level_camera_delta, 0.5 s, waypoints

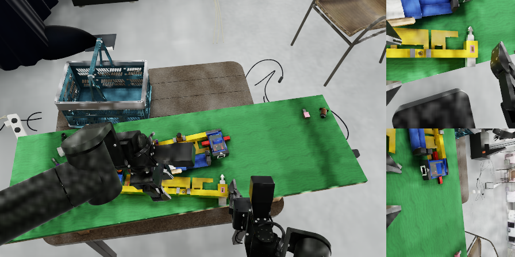R 129 720 297, 0 49 87, 100 1 -1, 43. L -69 706 290, 33 94 -3, -7 -1 -100, 47. Camera 937, 0 84 55, 100 0 0

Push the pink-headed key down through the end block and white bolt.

R604509589507494500516 L360500487503499528513
